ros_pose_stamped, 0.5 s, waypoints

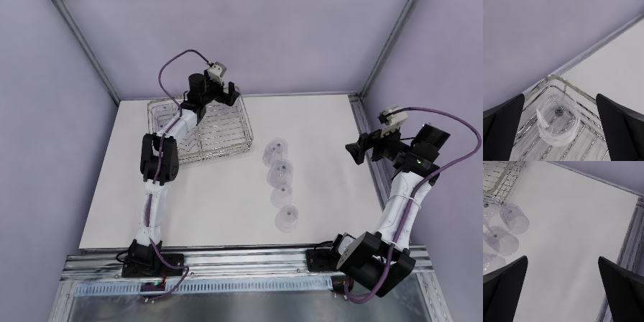R 298 -366 279, 85 40 -34, 43 -90 0, 90. L 659 43 162, 75 -64 -18, -64 -76 2, 89. Camera -156 -6 947, 51 1 -86, -3 -100 -2
right_pose: {position: {x: 0.2982, y: -0.3655, z: 0.2791}, orientation: {x: -0.798, y: -0.183, z: -0.560, w: 0.125}}
right_gripper: {position: 0.0895}
left_pose: {position: {x: 0.6595, y: 0.0429, z: 0.1618}, orientation: {x: 0.722, y: -0.259, z: 0.600, w: 0.226}}
left_gripper: {position: 0.0888}

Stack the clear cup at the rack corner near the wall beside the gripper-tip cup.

right_pose: {position: {x: 0.2982, y: -0.3653, z: 0.2792}, orientation: {x: -0.798, y: -0.183, z: -0.560, w: 0.125}}
right_gripper: {position: 0.0898}
left_pose: {position: {x: 0.6611, y: 0.0426, z: 0.1516}, orientation: {x: 0.712, y: -0.279, z: 0.600, w: 0.235}}
left_gripper: {position: 0.0898}
